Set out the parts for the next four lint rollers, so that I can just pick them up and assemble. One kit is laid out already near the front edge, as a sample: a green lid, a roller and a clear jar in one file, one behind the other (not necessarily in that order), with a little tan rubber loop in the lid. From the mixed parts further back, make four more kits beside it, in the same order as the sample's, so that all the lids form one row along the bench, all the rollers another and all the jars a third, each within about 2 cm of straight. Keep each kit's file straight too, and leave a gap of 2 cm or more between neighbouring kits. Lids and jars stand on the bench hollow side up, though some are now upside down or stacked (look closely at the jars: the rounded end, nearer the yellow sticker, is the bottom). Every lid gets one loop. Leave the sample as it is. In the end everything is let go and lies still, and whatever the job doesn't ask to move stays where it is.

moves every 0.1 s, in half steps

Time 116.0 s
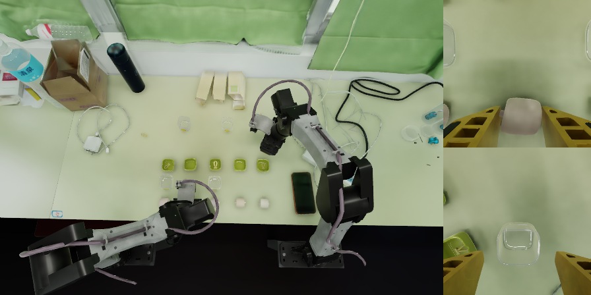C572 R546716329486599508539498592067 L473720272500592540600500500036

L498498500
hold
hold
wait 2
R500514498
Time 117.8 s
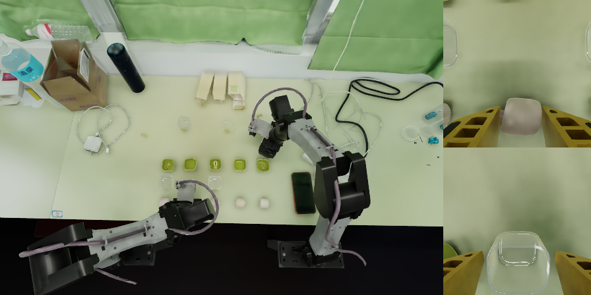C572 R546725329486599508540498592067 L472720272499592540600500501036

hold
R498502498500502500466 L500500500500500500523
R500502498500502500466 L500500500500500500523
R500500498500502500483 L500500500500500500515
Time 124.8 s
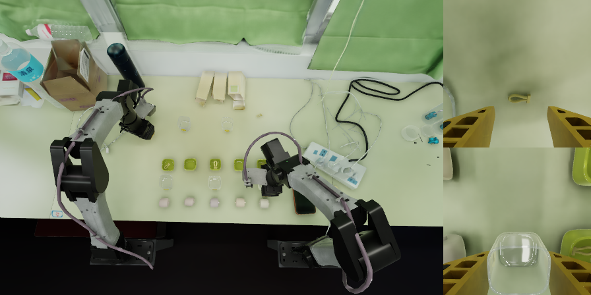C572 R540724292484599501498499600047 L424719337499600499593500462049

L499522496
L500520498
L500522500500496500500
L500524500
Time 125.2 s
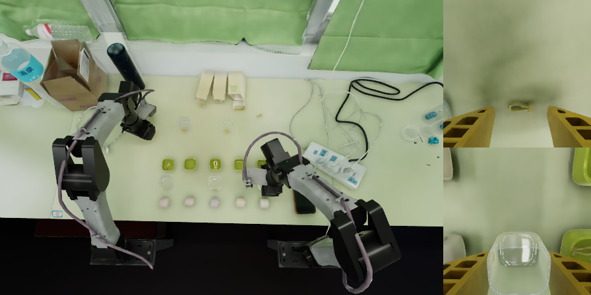C572 R540724292484599501498499600047 L424721338499600499593501463049

L499520496
L499512494
L499508494
L500506496
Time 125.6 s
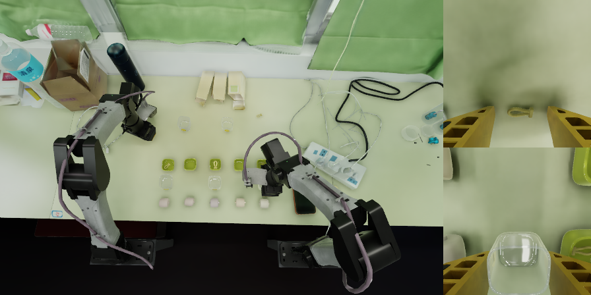C572 R540724292484599501498499600047 L424723337499600499593501463049

L499506496
L500506496
L500504498
hold
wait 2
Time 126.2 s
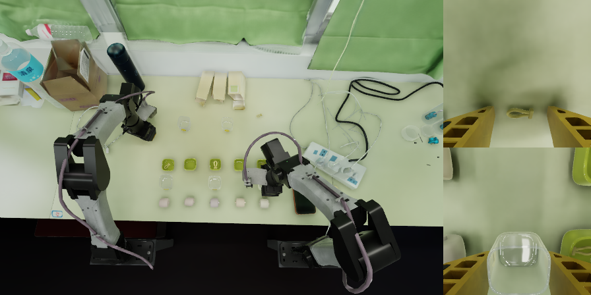C572 R540724292484599501498499600047 L424723337499600499593500464049

hold
R500498500500500500521 L500502498500498500465
R500498500500500500521 L500500498500500500465
R500498500500500500514 L500502498500500500484
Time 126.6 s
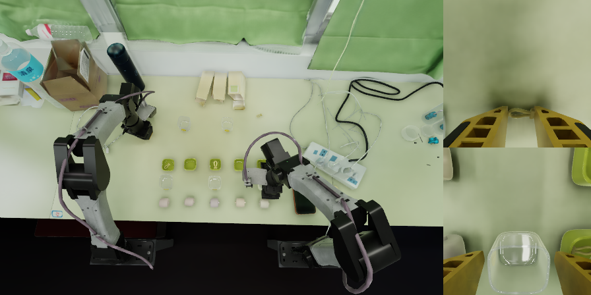C572 R540724292484599501498498600066 L423723337499600499594501465023

R500500500 L502500498500500500492
L502500498500500500492
L502500498500500500492
R494464515507500505500 L501468508504502500490
R486428531515500508500 L502434516510502499490
R486414531515500508500 L502426512508502499490
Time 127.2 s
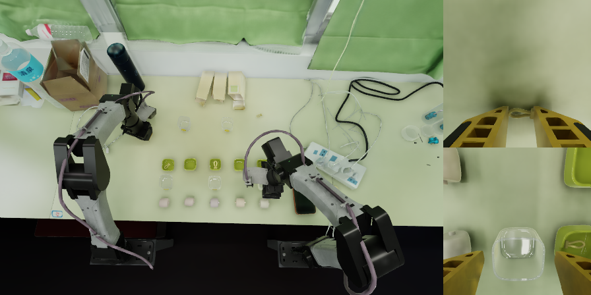C572 R540719293483598504498495600067 L423723336499600496594500465022

R489422525511500505500 L502422516508502499490
R497446508 L500422518510502499490
R500462502500500500500 L500428520512502501490
R497472506 L499434522514502502490
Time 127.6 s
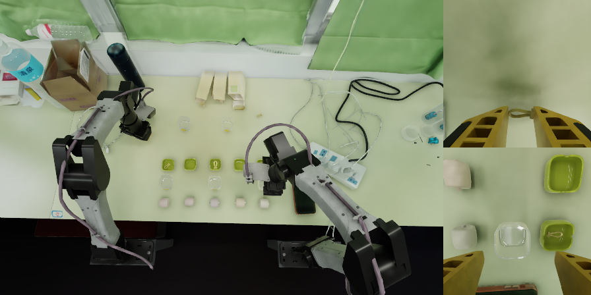C572 R539710294482598505498494600067 L423720334499600492594498465022

R497474506500500500500 L501438524516502500490
R500476504498500500500 L501442526516502500490
R500476502498500500500 L499442526516502500490
R500478502498500500500 L499442526516502500490
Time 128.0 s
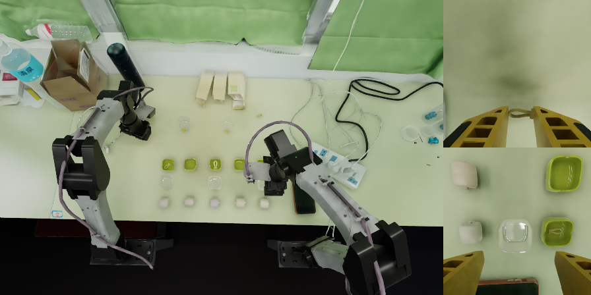C572 R540708293483599504498496600067 L423719334499600492594498465022

R500478500 L501444526516502500490
R500476500498500500500 L499450522516502500490
R498480504 L500466514510500501490
R495484509 L500486504
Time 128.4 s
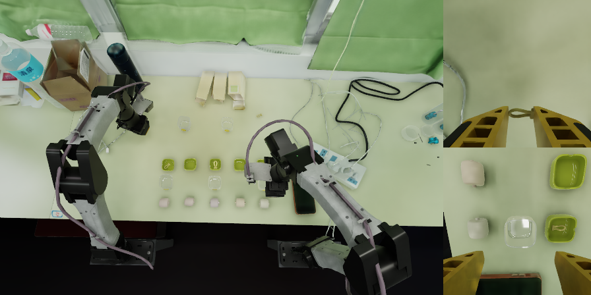C572 R540706292484599501498499600067 L424712337499600499594500465022

R495490509
R497492508 L499506496
R497492506 L498506498
R497492508 L498506498
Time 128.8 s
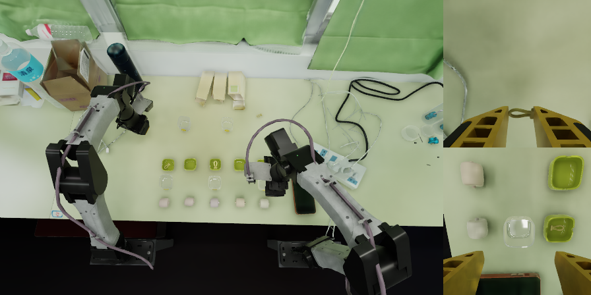C572 R540705292484599502498498600067 L424711337499600499594500465022

R497494506 L498506498
R498498504 L498506498
L498506498
L498506498
L500506498
L500506498
L500506498
R501502528498512500500 L525506481498496500490
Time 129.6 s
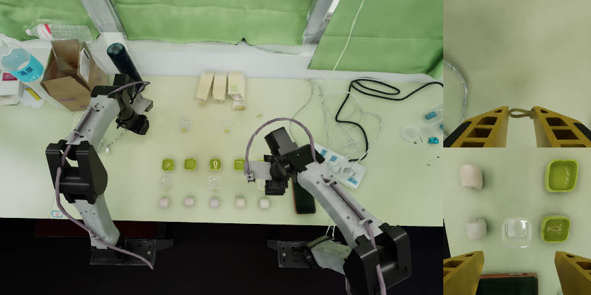C572 R540705293484599502498497600067 L424711337499600499594500465022

R503502557498524500500 L549506464496492500490
R503506553498524500500 L549504462496490500490
R507508555498530498494 L561488465502486500490
R507506559498534498494 L565478466506482499490
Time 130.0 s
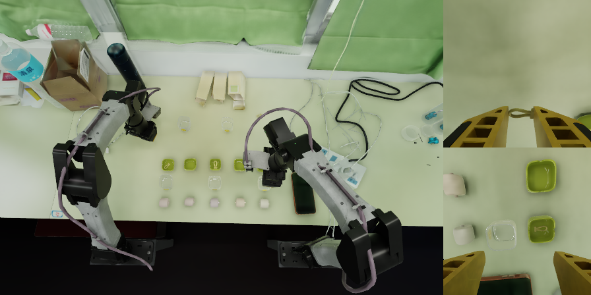C572 R539704300484599502507499600063 L432714331499600494595499468022

R509506572498538498500 L572474459506478499490
R513508574499542496500 L576476457506476499490
R515510574499542496500 L574480455504474499490
R515510574499542494500 L572484455504474499490
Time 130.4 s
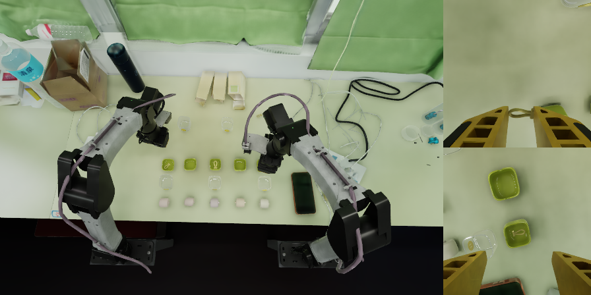C572 R539705311484599504524500597061 L444711324499600495597500475022

R517510575499542494492 L574484455504474499490
R517510575499544494492 L574484455504474499490
R519510571497544494500 L574484455504472499490
R521510571497544492500 L572488455504472499490
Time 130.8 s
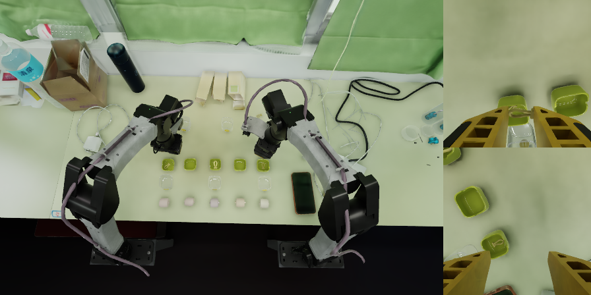C572 R539705321485599507540500592054 L455709317499600495598500482022

R521512571497544492500 L572492453502472498490
R521512571497544492500 L570496452502472498490
R523514577497548494493 L562514457502474498490
R524516586497552494493 L555532463502474498490
